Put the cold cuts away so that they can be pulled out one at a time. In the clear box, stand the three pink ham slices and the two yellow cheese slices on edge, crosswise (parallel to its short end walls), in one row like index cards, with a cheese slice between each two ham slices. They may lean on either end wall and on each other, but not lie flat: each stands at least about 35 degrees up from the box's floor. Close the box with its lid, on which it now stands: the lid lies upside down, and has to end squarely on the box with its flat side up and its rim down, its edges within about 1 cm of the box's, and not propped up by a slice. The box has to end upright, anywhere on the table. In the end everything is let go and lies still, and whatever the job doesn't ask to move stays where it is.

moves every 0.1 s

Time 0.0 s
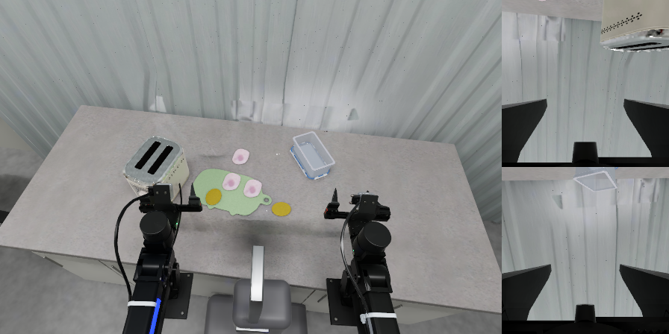C555 R581680355505511599400496506092 L453681360504515599400506503092

R500503511495499499500 L500506510495501501500
R501507523491497497500 L501512520490502502500
R496509541486494495500 L510518536485505503500
R491510554483492493500 L519519547483506504500
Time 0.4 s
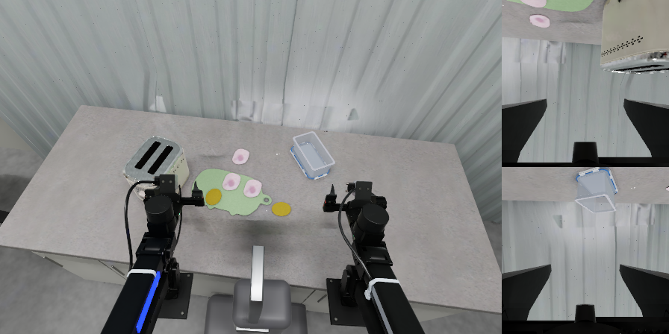C555 R581687365503531595400500503092 L455690369506535593400504505092

R483518561479490492487 L528524553481506505500
R479526561476490492487 L531527554481505505500
R478532559474491491483 L534532553480505504500
R479537557472492490489 L535535551479505504500
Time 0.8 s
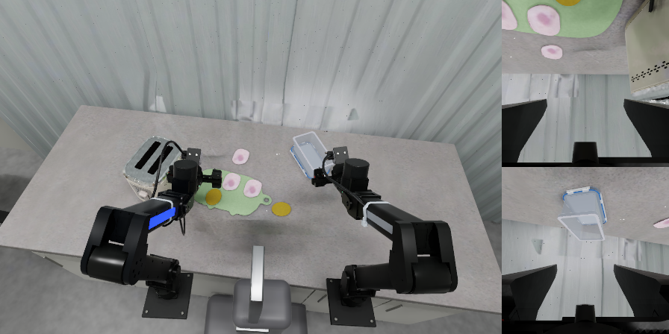C555 R574697389495559580401508488074 L467701389510559580401500513092

R480540555470491490485 L535538549477505504494
R480541553469491491490 L535540547476505505494
R481540547470492491487 L534541545475505505494
R482539542471492491491 L534542543474505505500
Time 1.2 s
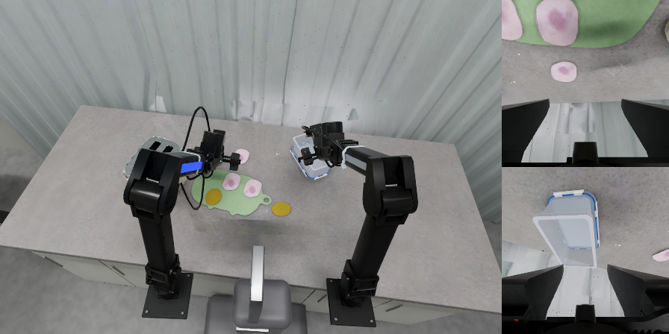C555 R566710413495584554404511474057 L481714410510580560402498519085

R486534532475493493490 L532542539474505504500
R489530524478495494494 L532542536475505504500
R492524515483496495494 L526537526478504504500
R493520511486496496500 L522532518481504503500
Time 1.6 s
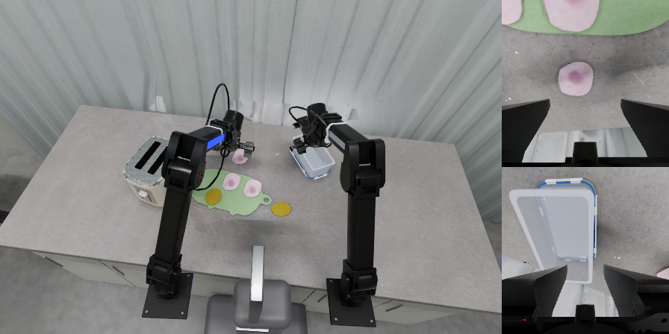C555 R562718424497594534407510465047 L492726426508592538403498524084

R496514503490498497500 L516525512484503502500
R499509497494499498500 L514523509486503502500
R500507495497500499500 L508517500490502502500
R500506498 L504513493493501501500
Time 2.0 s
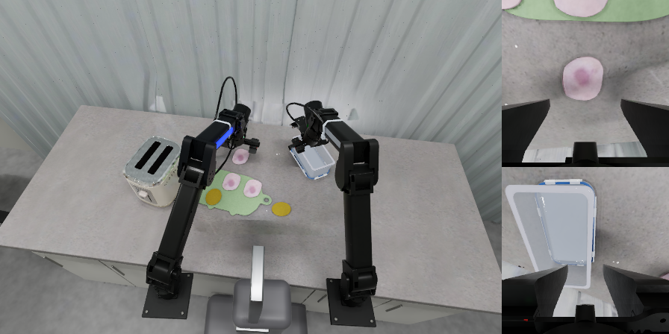C555 R562720425498596529407509463047 L496731431506596526403499526084

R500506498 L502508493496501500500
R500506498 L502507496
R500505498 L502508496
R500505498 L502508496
